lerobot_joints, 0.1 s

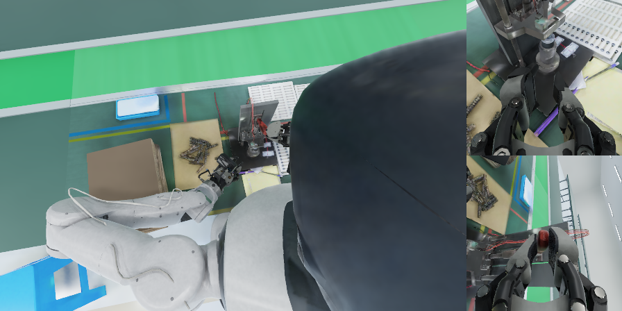R joints 1 -12 -18 -139 -89 2 -6, 312 -30 320, 36 92 -16, 40 0 92, 14. L joints 20 -28 39 -128 35 32 23, 274 68 129, 60 -72 -34, -77 -64 -1, 17. Camera 107 119 871, 26 -4 -96, -17 -99 0
{"right_j1.pos": 1.4, "right_j2.pos": -11.5, "right_j3.pos": -17.6, "right_j4.pos": -138.8, "right_j5.pos": -89.5, "right_j6.pos": 2.3, "right_j7.pos": -6.0, "right_grip.pos": 12, "left_j1.pos": 19.6, "left_j2.pos": -28.2, "left_j3.pos": 38.6, "left_j4.pos": -127.7, "left_j5.pos": 34.6, "left_j6.pos": 32.2, "left_j7.pos": 23.0, "left_grip.pos": 14}

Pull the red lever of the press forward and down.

{"right_j1.pos": -2.9, "right_j2.pos": -12.3, "right_j3.pos": -21.3, "right_j4.pos": -136.7, "right_j5.pos": -102.4, "right_j6.pos": 11.1, "right_j7.pos": -7.4, "right_grip.pos": 9, "left_j1.pos": 19.6, "left_j2.pos": -28.2, "left_j3.pos": 38.6, "left_j4.pos": -127.7, "left_j5.pos": 34.6, "left_j6.pos": 32.2, "left_j7.pos": 23.0, "left_grip.pos": 13}
